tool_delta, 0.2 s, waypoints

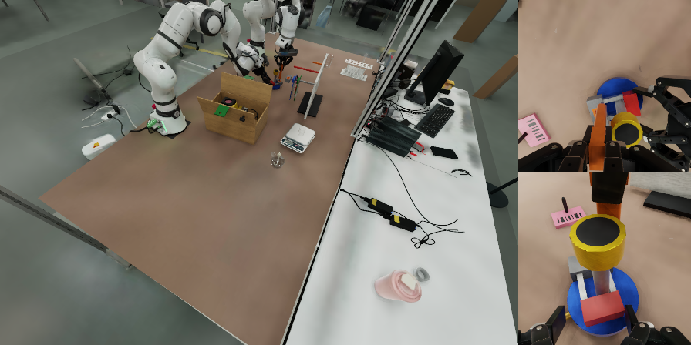R 141 839 1458, 70 71 10, 15 -1 -99, 70. L 206 725 1453, -3 99 13, -99 -2 -15, 15. Camera 868, 5 81 59, 100 -7 0

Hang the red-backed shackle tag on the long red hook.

R502510499500500501499 L500500500500500500485
